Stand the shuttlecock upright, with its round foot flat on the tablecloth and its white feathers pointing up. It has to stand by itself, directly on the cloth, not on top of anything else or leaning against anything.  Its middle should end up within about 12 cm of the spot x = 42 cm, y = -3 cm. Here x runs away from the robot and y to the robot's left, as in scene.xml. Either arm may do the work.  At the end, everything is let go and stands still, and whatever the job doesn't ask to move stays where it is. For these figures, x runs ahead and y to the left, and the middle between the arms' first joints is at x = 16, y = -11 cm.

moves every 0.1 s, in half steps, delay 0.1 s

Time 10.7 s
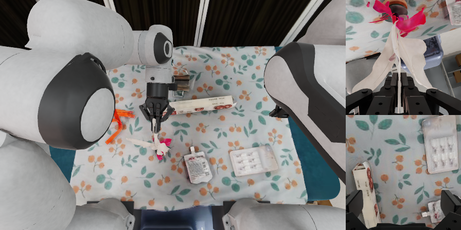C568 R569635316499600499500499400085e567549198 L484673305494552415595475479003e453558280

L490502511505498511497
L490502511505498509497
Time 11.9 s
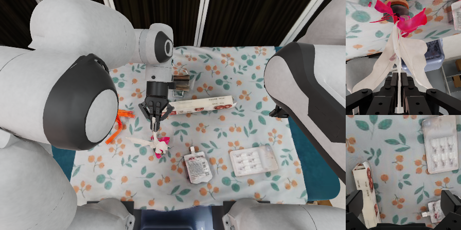C568 R569635316499600499500499400085e567549198 L483673306493553415596481480003e454558280

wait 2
L498506500
L498510500
L498510500
L498512500
L498512500
L498512500
L498512500500500498540
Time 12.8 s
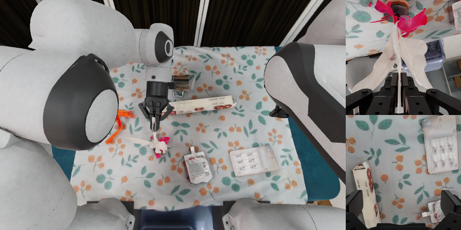C568 R569635316499600499500499400085e567549198 L483673306492553416596482479003e454558280

L498512500500500498540
L500510500500500498540
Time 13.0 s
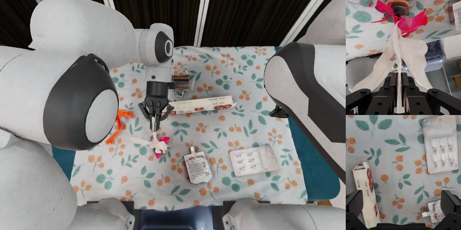C568 R569635316499600499500499400085e567549198 L483674306492554416596482479011e454558281

L505500493496498497540
L507460521498498498540
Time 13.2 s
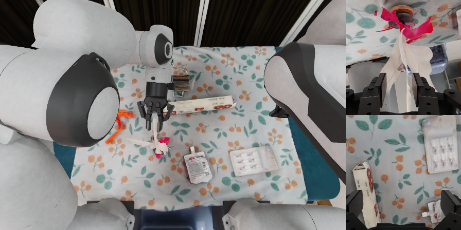C568 R569635316499600499500499400085e567549198 L482676307491554416596482479036e454559282

L508424554498498498540
L506386582500498498531
